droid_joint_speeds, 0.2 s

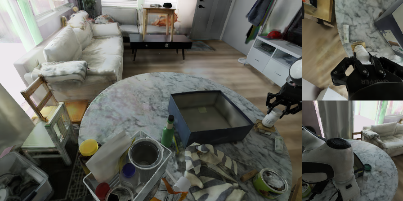R joints -54 9 7 -133 -1 144 26, 356 -376 122, -1 0 -100, 95 30 0, 46. Camera 373 423 585, 56 -54 -63, -65 -75 5

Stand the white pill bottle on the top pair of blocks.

[0.00, 0.04, 0.00, 0.01, -0.01, 0.04, 0.01, 0.93]
